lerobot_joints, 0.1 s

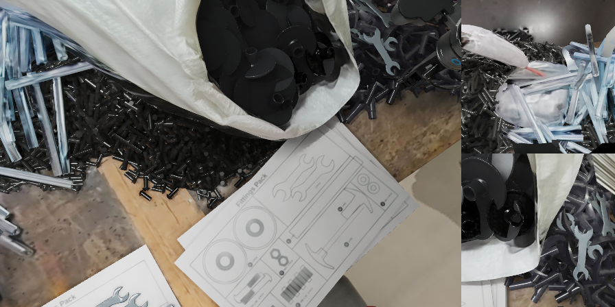R joints 9 89 -78 -90 -136 -95 172, 303 -428 129, 18 -3 -98, 10 -99 4, 27. L joints -22 -117 51 74 134 59 -128, 529 317 183, 80 -23 -56, -28 -96 0, 62. Camera 176 28 931, 23 -16 -96, -57 -82 0
{"right_j1.pos": 8.9, "right_j2.pos": 89.1, "right_j3.pos": -78.1, "right_j4.pos": -89.9, "right_j5.pos": -136.0, "right_j6.pos": -94.6, "right_j7.pos": 171.5, "right_grip.pos": 44, "left_j1.pos": -21.8, "left_j2.pos": -116.8, "left_j3.pos": 50.8, "left_j4.pos": 73.7, "left_j5.pos": 134.1, "left_j6.pos": 58.7, "left_j7.pos": -128.2, "left_grip.pos": 100}

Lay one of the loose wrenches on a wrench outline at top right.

{"right_j1.pos": 13.0, "right_j2.pos": 90.0, "right_j3.pos": -79.3, "right_j4.pos": -83.8, "right_j5.pos": -139.8, "right_j6.pos": -92.1, "right_j7.pos": 174.0, "right_grip.pos": 42, "left_j1.pos": -21.8, "left_j2.pos": -116.8, "left_j3.pos": 50.8, "left_j4.pos": 73.7, "left_j5.pos": 134.1, "left_j6.pos": 58.7, "left_j7.pos": -128.2, "left_grip.pos": 100}
